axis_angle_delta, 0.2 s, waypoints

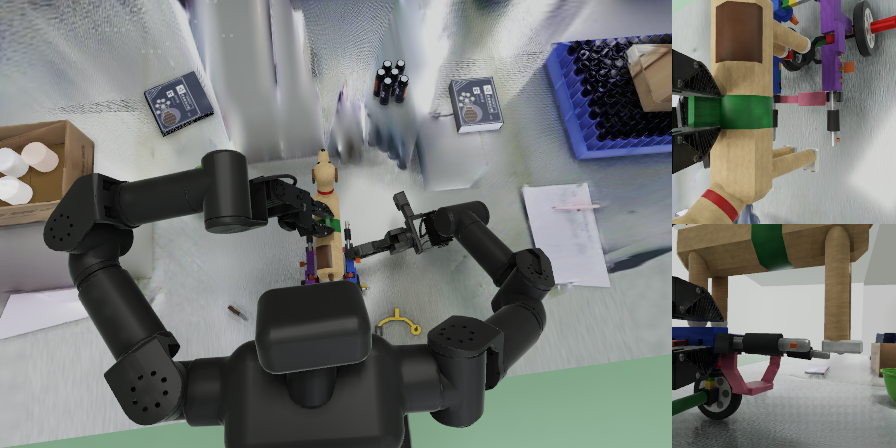R 292 -81 132, -26 97 4, 2 5 -100, 23. L 334 -28 292, 4 -49 -87, 100 3 2, 28. Camera 43 -41 1224, 30 -1 -96, -4 -100 -1

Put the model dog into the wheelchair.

right position: 0.0 0.0 0.0; rotation: 0.90 -0.29 -0.34 0.1; gripper: 0.0
left position: -0.4 -0.2 -0.6; rotation: -0.35 0.68 -0.64 1.6; gripper: 0.0
